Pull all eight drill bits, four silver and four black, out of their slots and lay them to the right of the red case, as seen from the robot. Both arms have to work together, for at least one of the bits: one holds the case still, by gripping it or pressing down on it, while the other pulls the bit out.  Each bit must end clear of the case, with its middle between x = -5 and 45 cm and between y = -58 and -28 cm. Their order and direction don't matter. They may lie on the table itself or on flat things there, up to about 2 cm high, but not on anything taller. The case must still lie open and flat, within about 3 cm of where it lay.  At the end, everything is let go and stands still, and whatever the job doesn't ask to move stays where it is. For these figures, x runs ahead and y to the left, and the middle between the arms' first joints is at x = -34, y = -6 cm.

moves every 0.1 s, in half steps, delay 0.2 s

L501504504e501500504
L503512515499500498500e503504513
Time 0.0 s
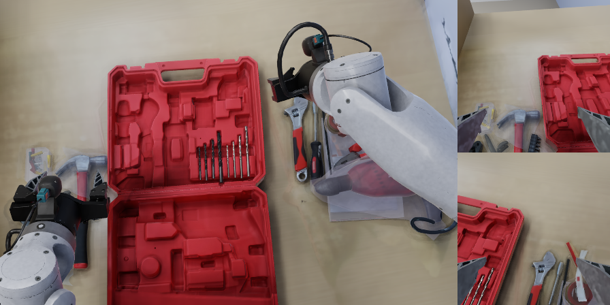C569 R531724377481581555595500532082e598679286 L437725332496558582600500505083e422710207

L505526532499500494500e504508526
L509538549500502492500e507510539
L512548561498502493500e510510552
L516554570496504493500e512510562
L525556578498506491500e514506571
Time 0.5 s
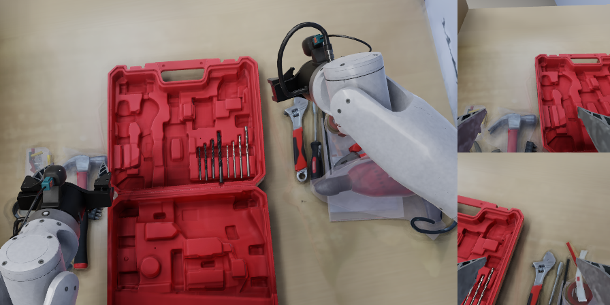C569 R531724377481581555595500532082e598679286 L438733340498559581600496505083e423711214

L528558583498506493500e514502577
L533556584497508497500e515498584
L535550586498510500500e514492586
L534546582498512501500e515486584
L529540577497512503500e515480582
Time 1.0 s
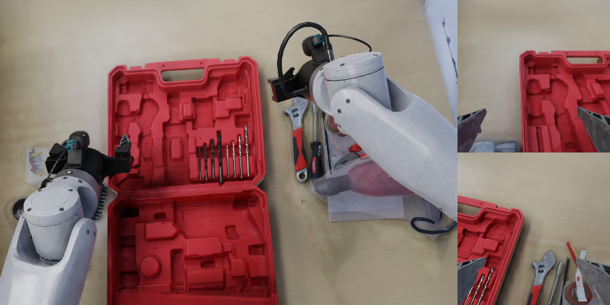C569 R531724377481581555595500532082e598679286 L445747360506561579600492498083e426711232

L524532572499512506500e515476576
L518524562500512508500e514474569
L514516553500510508500e513476559
L508510543498508508500e513478548
L505506532499506506500e510482537
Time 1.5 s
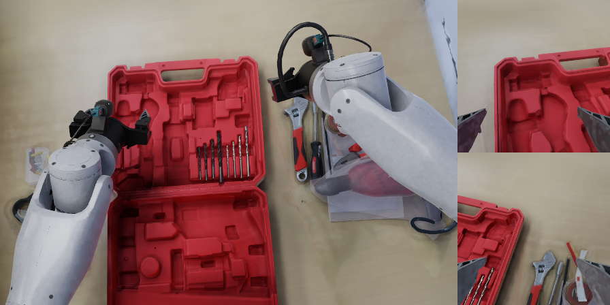C569 R531724377481581555595500532082e598679286 L450755375511562578599496489083e429707248

L504502519e505488522
L502500509e502494509
L503498503
hold
hold
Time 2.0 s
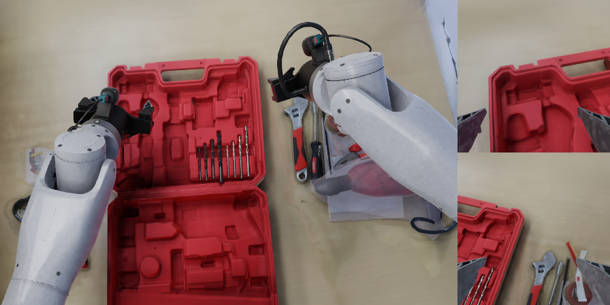C569 R531724377481581555595500532082e598679286 L451757381511563577599500486083e431704255

hold
R496504499502488492500 L501498502500500502460
R495506497506478485500 L501498502500500502460
R489514493508468477500 L501500504500500500460
R484518490508462473500e506458516 L501502506500500500460
R475526486509454469500e503448521 L502502509498500501468
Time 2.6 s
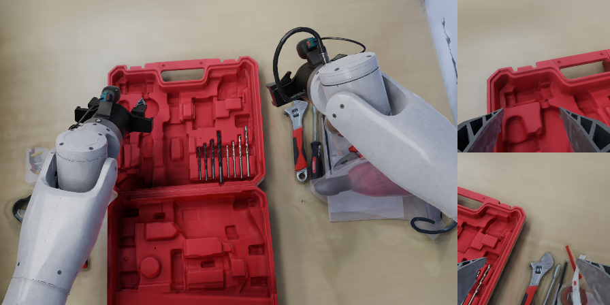C569 R530726377481581555590492543082e598678287 L451756381511563577599500486044e431704256

R478522491513450464500 L504502509498500501483
R471528485509444461460 L504504511
R463534481506440458460 L502508511498500500500
R461536482504436456460e461432544 L502510511498500501505
R457534483505432454460e447424549 L502510511498500501505
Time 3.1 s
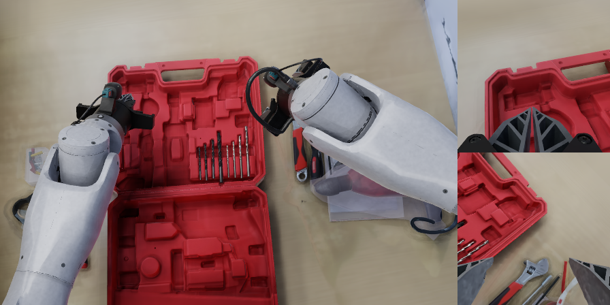C569 R523734373482583553555464575060e596668292 L452757383511564576599500486001e433703258

R462530489503428451471 L504512509496500501505
R458532486501426453487 L502514509
R458532486500424455500 L502514507
R459534484498422456500 L501516504496502501500
R462532487495422460500 L500516502
